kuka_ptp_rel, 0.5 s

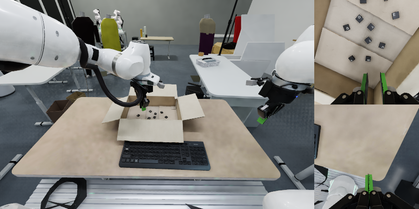R joints -1 -44 -9 -148 -6 104 -24, 314 -474 214, 0 0 -100, 34 -94 0, 0. L joints -35 11 -2 -107 2 119 25, 490 55 133, 2 0 -100, -87 -50 -2, 25. Camera -53 -23 574, 79 -1 -61, 0 -100 2

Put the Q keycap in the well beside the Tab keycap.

R: GRIP(0.4)
L: PTP_REL {A1 1.92, A2 5.44, A3 -1.59, A4 5.39, A5 0.78, A6 0.15, A7 20.10}
L: GRIP(25.0)
